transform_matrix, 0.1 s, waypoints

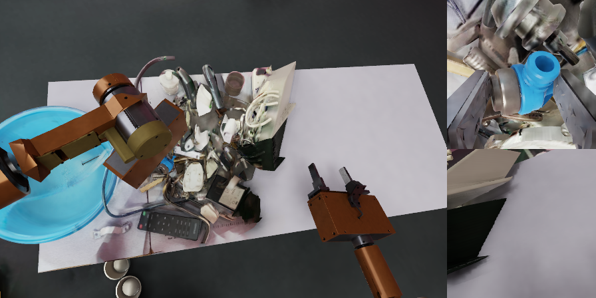R 434 -475 88, 93 -3 -36, -14 -95 -28, 84. L 506 -104 49, -8 -9 -99, 72 -70 1, 32. Camera 366 -153 611, 26 -16 -95, -14 -98 13
right matrix: 0.334 -0.135 0.933 0.434 -0.313 -0.949 -0.025 -0.475 0.889 -0.284 -0.359 0.088; gripper: 0.084
left matrix: 0.695 0.715 -0.078 0.506 0.710 -0.699 -0.087 -0.104 -0.117 0.005 -0.993 0.049; gripper: 0.032

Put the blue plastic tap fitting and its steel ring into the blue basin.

right matrix: 0.334 -0.135 0.933 0.433 -0.313 -0.949 -0.025 -0.473 0.889 -0.284 -0.359 0.086
left matrix: 0.692 0.717 -0.085 0.505 0.712 -0.697 -0.082 -0.103 -0.117 -0.004 -0.993 0.055; gripper: 0.026
